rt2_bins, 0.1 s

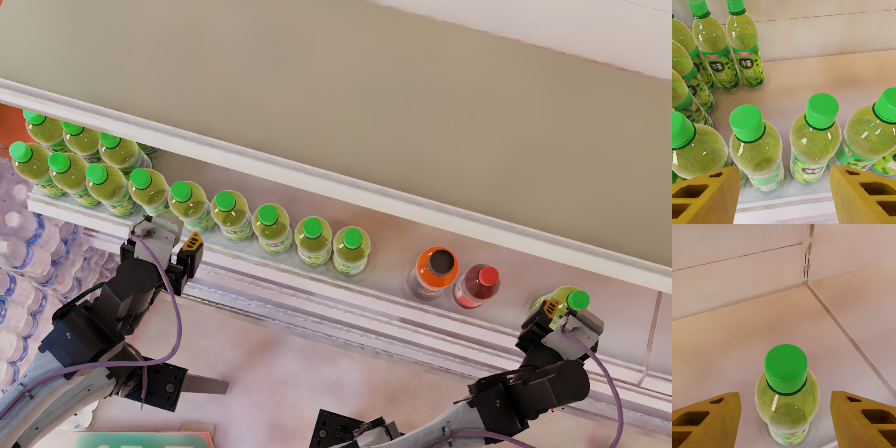R 284 -465 222, 84 -32 -44, -36 -93 -1, 49. L 239 163 249, 86 -10 -50, -11 -99 1, 50. Camera 56 -145 1495, 21 6 -98, 28 -96 0

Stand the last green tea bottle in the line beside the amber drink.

0 128 128 128 128 128 128 120 128 128 128 128 128 128 120
